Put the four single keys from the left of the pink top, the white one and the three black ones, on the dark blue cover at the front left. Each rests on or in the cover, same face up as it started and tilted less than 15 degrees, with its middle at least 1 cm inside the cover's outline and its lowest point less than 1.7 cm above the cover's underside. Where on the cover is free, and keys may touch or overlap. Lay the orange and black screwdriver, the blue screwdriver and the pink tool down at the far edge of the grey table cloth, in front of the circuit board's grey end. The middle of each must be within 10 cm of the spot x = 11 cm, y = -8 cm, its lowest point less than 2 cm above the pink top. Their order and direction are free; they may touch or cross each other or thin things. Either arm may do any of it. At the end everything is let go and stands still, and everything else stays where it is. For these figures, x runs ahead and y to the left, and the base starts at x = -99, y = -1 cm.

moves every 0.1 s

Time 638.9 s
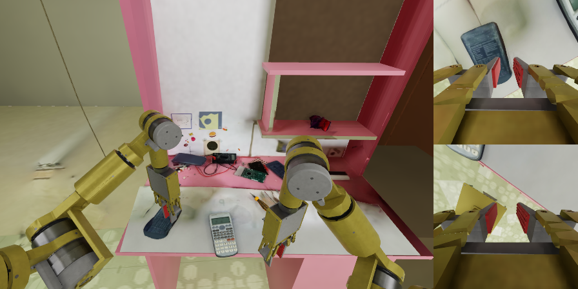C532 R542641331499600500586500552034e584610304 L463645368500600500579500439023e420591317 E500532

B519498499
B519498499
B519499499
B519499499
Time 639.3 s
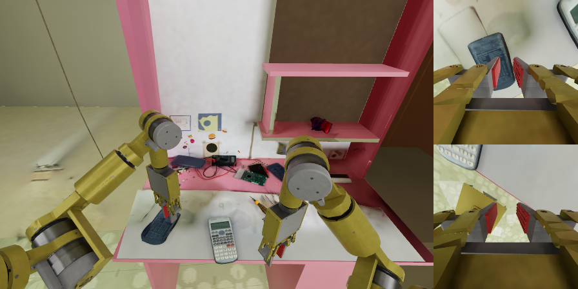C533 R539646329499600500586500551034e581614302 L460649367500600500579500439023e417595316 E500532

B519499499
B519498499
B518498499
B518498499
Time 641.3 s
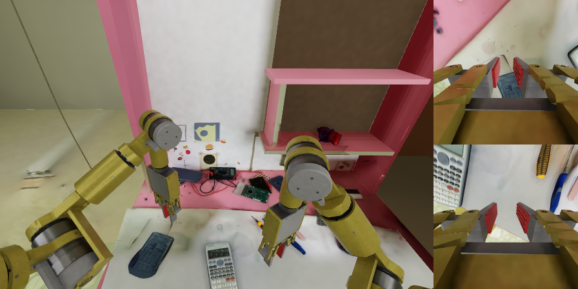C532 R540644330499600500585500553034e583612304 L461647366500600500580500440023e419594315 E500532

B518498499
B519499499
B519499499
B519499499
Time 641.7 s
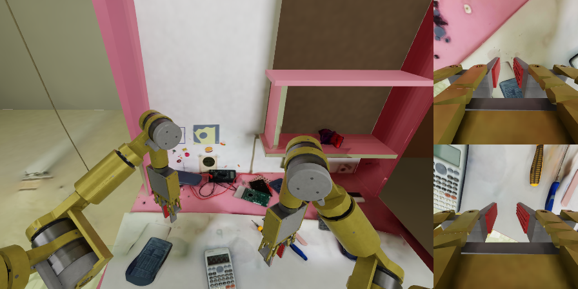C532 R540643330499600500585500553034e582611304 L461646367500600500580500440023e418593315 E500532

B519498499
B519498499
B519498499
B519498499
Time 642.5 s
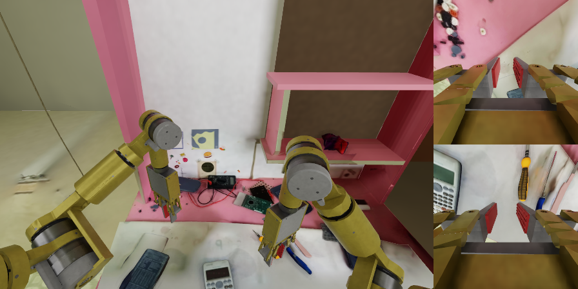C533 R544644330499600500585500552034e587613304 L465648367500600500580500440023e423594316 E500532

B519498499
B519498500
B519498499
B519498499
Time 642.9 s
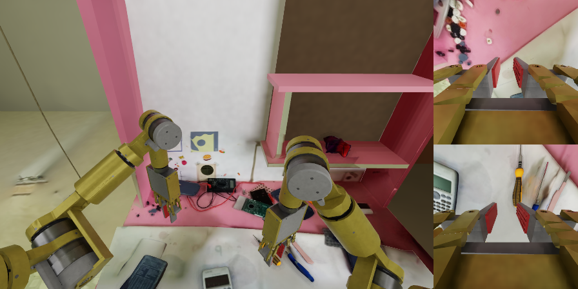C532 R539643332499600500585500553034e582611306 L460646368500600500580500440023e418593317 E500532

B519498499
B518499499
B518499499
B518499499
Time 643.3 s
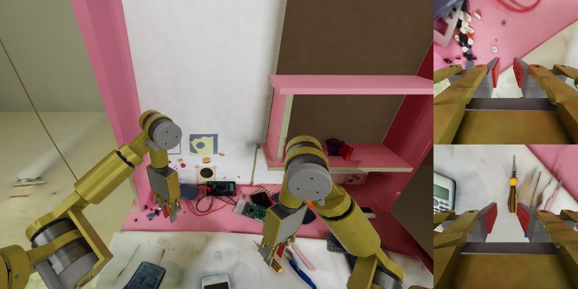C533 R539646327499600500585500553034e582614301 L460649364500600500580500440023e418596313 E500532

B519498499
B514498499
B509498499
hold
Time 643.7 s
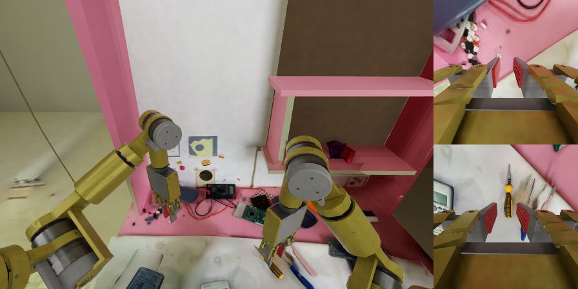C533 R541644325499600500585500553034e583613299 L461648361500600500580500440023e419594309 E500532

hold
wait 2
R500503501 L498503502
R500506502 L497506504499499500500
R500506502e516494508 L497506504
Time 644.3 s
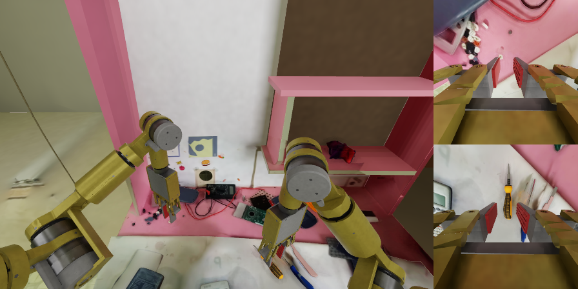C533 R540646325499600500585501553034e585613299 L461649362500600499581500441023e418594310 E500532

R500505501e520491511 L497505504e488493505
R503504502 L497505504e485492506
R502503502 L496504504
R501503501e511493506 L498503502
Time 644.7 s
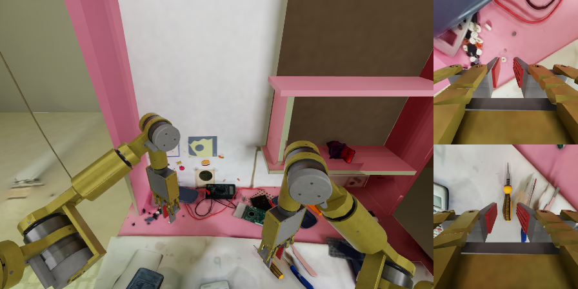C533 R541648325499600500585501553034e590611301 L460651363500600499581499441023e415592311 E500532

R500504500500499499500e513492507 L498504501
R502504502 L498504502e492495503
R501503501 L499503502e491493504
R500502500 L497503502
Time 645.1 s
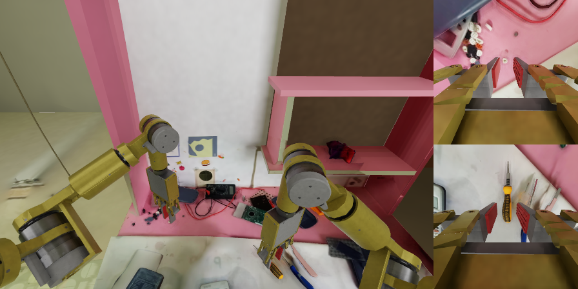C533 R541649326500600500584500554034e593610303 L459652364500600499581499441023e413591312 E500532

R500502500 L498503501500499501500
R500502500e507496503 L499503501
R500502501e507496503 L500502501
L499502501e493495503
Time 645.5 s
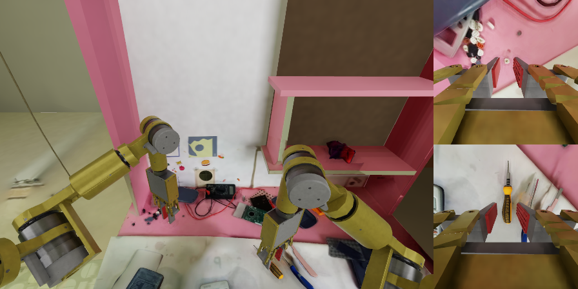C533 R541650326500600500584500554034e595609304 L459654364500600499581499442023e412591312 E500532

R501501500 L499502501e491494503
R500502500 L498502501
R500502500 L499502500
R500502500 L500502500
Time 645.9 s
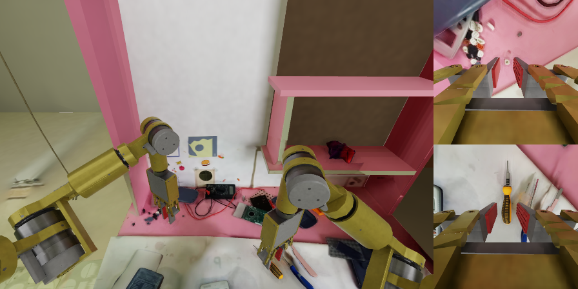C533 R541651326500600500584500554034e595609304 L459654365499600499581500442023e411589313 E500532

L500502500
R500502500 L500502500
R500502500 L500503501
R500502500 L499503501e495496502
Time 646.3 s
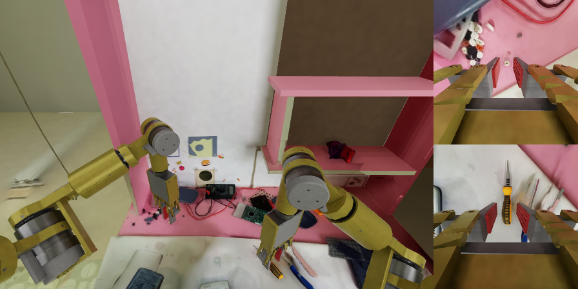C533 R541651326500600500584500554034e595609303 L459655365500600499581500442023e410589313 E500532

L500502500e494496502
hold
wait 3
R500501500
R500502500 L500501500
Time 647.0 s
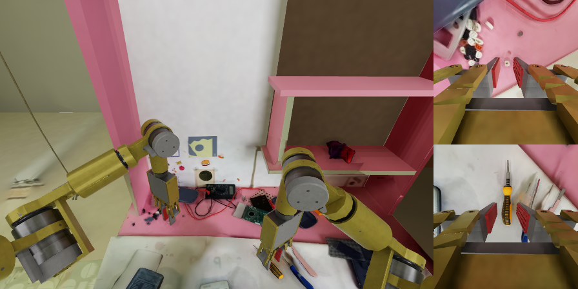C533 R541652326500600500584500554034e595610303 L459656365500600499581500442023e409589313 E500532

R501503500
R500503501
R500502501 L500501499
R500502500
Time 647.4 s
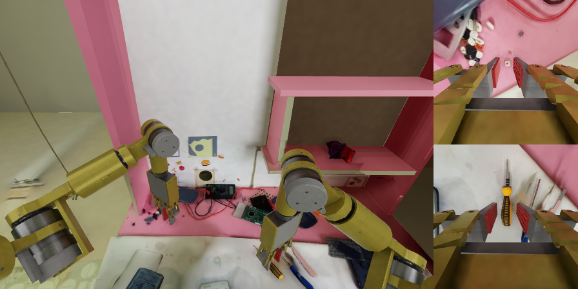C533 R541653326500600500584500554034e596610303 L459656365499600499581500442023e409589313 E500532

R500503500
R500502500 L500501500
R500502500
R500502500
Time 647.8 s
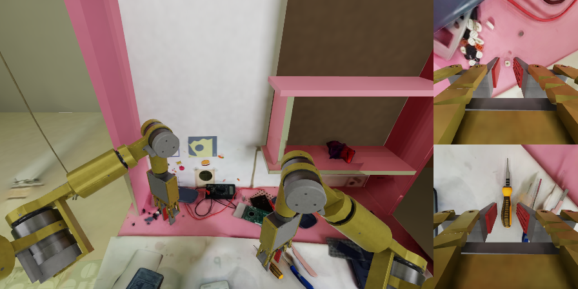C533 R541654326500600500584500554034e596610303 L459656365499600499581500442023e409589313 E500532

R501502500 L500501500
R500502500 L500502499
R500503500
R500503500
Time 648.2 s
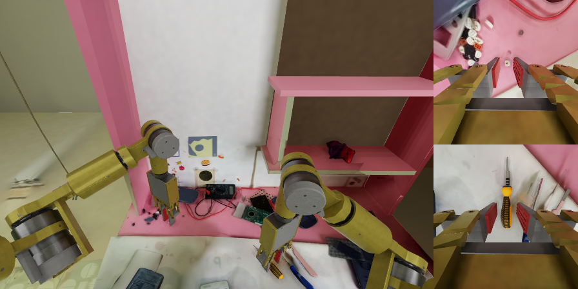C533 R541655326500600500584500554034e596611302 L459657365500600499581500442023e409589313 E500532

R500502500 L500501500
R500502500
R500503500e497505496 L500501500
R500503500e497505496
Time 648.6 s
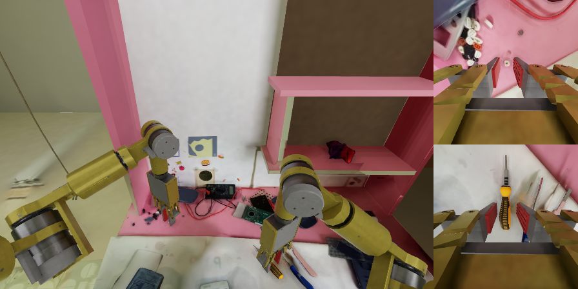C533 R541656327500600500584499554034e596612302 L459657365500600499581500442023e409589313 E500532

R499502499 L500501500
R500502500
R500502500 L500501501
L500502501
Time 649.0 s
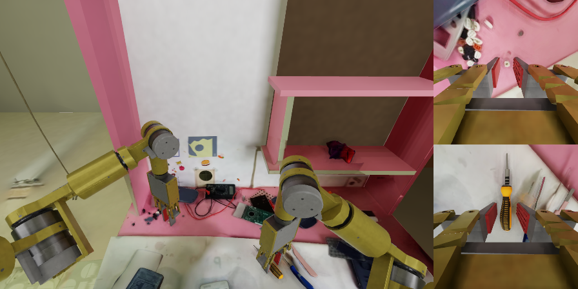C533 R541657326500600500584500554034e596613301 L459657365500600499581500442023e409590313 E500532

L500502500
L500503500
L500503500
L500503500
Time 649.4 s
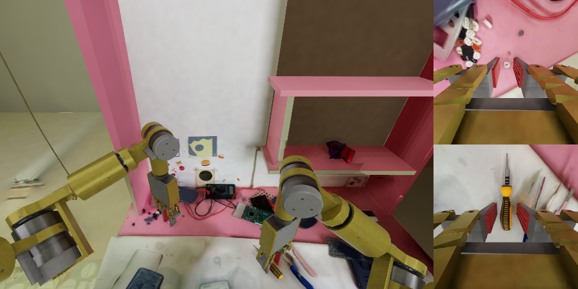C533 R541657326500600500584500554034e596613301 L459658365500600499581500442023e409590313 E500532

L500503500
L500500500
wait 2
L500499500
L500498499
hold
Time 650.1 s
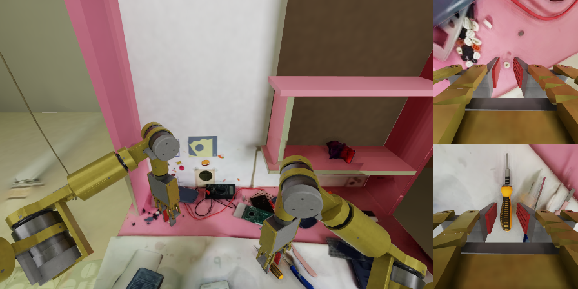C533 R541657326500600500584500554034e596613301 L459658365500600499581500442023e409590313 E500532

R500500500500500500495 L499500500500500500495
R500500500500500500495 L500501501500500500495
R500500500500500500495 L500501501500500500490
R500500500500500500490 L500500500500500500491
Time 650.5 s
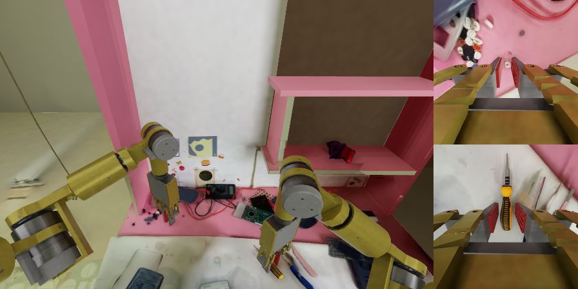C533 R541657326500600500584500554027e596613301 L459658365500600499581500442013e409590313 E500532

R500501500500500500495 L500500500500500500492
R500501500500500500490 L500501500500500500495
R499490502500500500490 L500490498500500500495
R498479503500500500495 L500479496500500500495
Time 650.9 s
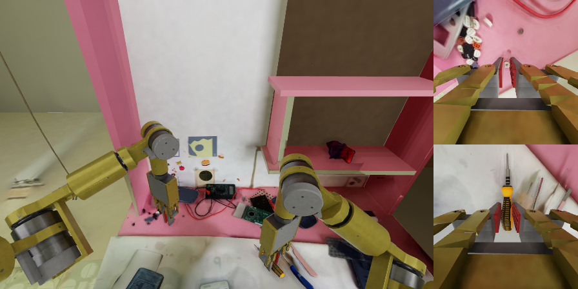C533 R541654327501600500584499554018e595611302 L459656364499600499581500442010e408590313 E500532

R494473509500500500491 L497473479500507500505
R491470514500500500495 L494470462500514500500
R490469516500500501495 L493471456501516499500
R490470517501500501495 L494471454501516499500
